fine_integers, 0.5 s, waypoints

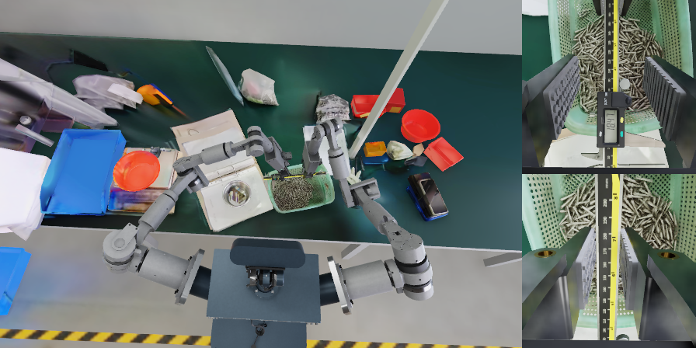R 466 -165 173, 1 0 -100, -99 -17 -1, 15. L 452 -80 234, 7 -42 -90, -99 -17 0, 43. Camera -131 14 1319, 45 1 -89, 5 -100 1
46622,-16527,17280,-24003,20184,-110,1546,45199,-8026,23377,21555,-18133,4833,4325

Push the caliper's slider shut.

46367,-16113,17297,-24015,20101,-122,0,45789,-10229,17103,21612,-18148,4783,2730
